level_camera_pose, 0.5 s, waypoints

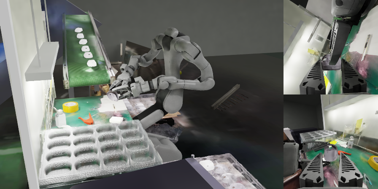R -183 610 1757, -38 37 -85, -91 0 41, 75. L -179 626 1721, -96 26 -4, 21 85 48, 84. Camera 1064, 0 34 94, 100 0 0
R454653689462537415409500541075 L455657680404526496521585548084

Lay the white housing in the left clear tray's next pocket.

R456651693463537415409501540076 L480665660403513480491557582081
